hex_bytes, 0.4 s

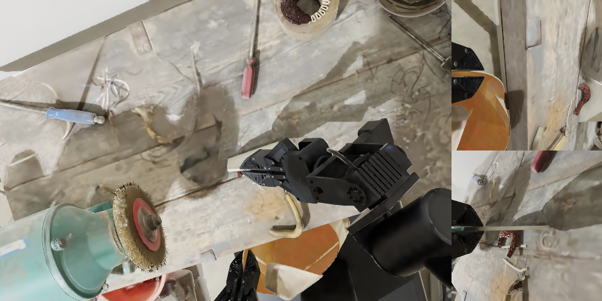R -101 777 -67, -74 67 -4, 32 30 -90, 4. L -126 926 -266, 13 59 80, 96 -26 4, 8. Camera 850, -18 98 -5, 98 18 0

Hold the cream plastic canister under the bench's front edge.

787A2F7847C0808827FFF800800800800800800FFF
